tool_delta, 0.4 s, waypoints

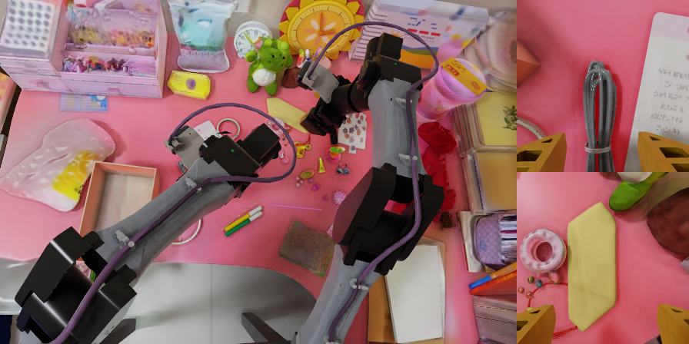R 213 699 353, -43 87 24, 45 -2 89, 65. L -24 707 194, -31 91 29, 71 2 70, 42. Camera 755, 13 95 27, 99 -14 0

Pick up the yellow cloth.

R474482549506501504499 L478496541501500500499
